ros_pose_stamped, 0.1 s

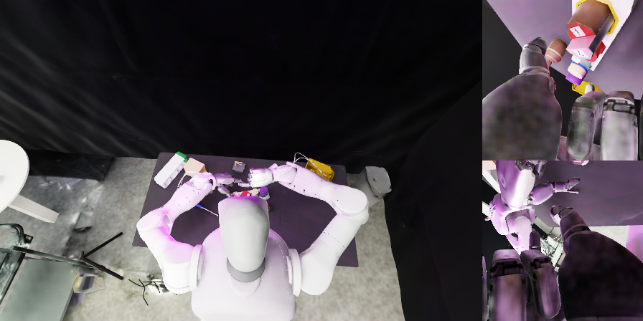R 413 14 247, 24 63 -74, 15 -78 -61, 34, tips -46 -74 199, -44 -117 199, -25 -78 97, -4 -80 91, 14 -84 82. L 432 58 81, -33 -52 -79, 86 -51 -2, 86, tips -55 55 195, -57 158 194, -22 83 95, -3 85 90, 15 90 78. Camera -93 -1 1357, 50 3 -87, 4 -100 -1
right_pose: {position: {x: 0.4129, y: 0.0138, z: 0.2466}, orientation: {x: -0.933, y: -0.030, z: -0.138, w: 0.331}}
right_gripper: {position: 0.0338}
right_thumb: {thumb_x: -0.0458, thumb_y: -0.0737, thumb_z: 0.1988}
right_index: {index_x: -0.0441, index_y: -0.1167, index_z: 0.1989}
right_middle: {middle_x: -0.0254, middle_y: -0.0784, middle_z: 0.0969}
right_ring: {ring_x: -0.0044, ring_y: -0.0800, ring_z: 0.0905}
right_little: {little_x: 0.0141, little_y: -0.0844, little_z: 0.0818}
left_pose: {position: {x: 0.4316, y: 0.0580, z: 0.0812}, orientation: {x: 0.820, y: 0.473, z: -0.285, w: 0.150}}
left_gripper: {position: 0.0864}
left_thumb: {thumb_x: -0.0549, thumb_y: 0.0548, thumb_z: 0.1947}
left_index: {index_x: -0.0569, index_y: 0.1584, index_z: 0.1935}
left_middle: {middle_x: -0.0222, middle_y: 0.0833, middle_z: 0.0954}
left_ring: {ring_x: -0.0031, ring_y: 0.0849, ring_z: 0.0896}
left_little: {little_x: 0.0153, little_y: 0.0900, little_z: 0.0781}

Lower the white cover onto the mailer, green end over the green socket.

right_pose: {position: {x: 0.4131, y: 0.0139, z: 0.2469}, orientation: {x: -0.933, y: -0.030, z: -0.138, w: 0.331}}
right_gripper: {position: 0.0364}
right_thumb: {thumb_x: -0.0454, thumb_y: -0.0745, thumb_z: 0.1986}
right_index: {index_x: -0.0440, index_y: -0.1166, index_z: 0.1989}
right_ring: {ring_x: -0.0044, ring_y: -0.0799, ring_z: 0.0906}
right_little: {little_x: 0.0140, little_y: -0.0846, little_z: 0.0817}
left_pose: {position: {x: 0.4353, y: 0.0589, z: 0.0827}, orientation: {x: 0.818, y: 0.477, z: -0.284, w: 0.152}}
left_gripper: {position: 0.0898}
left_thumb: {thumb_x: -0.0547, thumb_y: 0.0553, thumb_z: 0.1948}
left_index: {index_x: -0.0566, index_y: 0.1578, index_z: 0.1937}
